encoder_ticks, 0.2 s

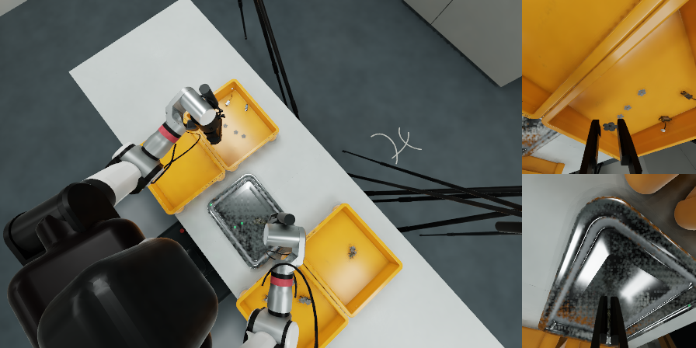R joints -45 -24 33 -88 -39 89 17, 302 -74 55, 0 0 -100, -86 -51 0, 3. L joints -39 31 16 -82 30 97 -46, 373 359 109, -6 7 -100, 63 78 2, 19. Camera 301 -21 1019, 12 14 -98, 78 -63 0
1539,1779,2419,1044,1610,3057,2237,3,1609,2399,2225,1120,2389,3149,1520,19

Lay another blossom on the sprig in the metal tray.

1539,1779,2419,1044,1610,3057,2237,0,1616,2370,2127,1060,2369,3122,1452,13
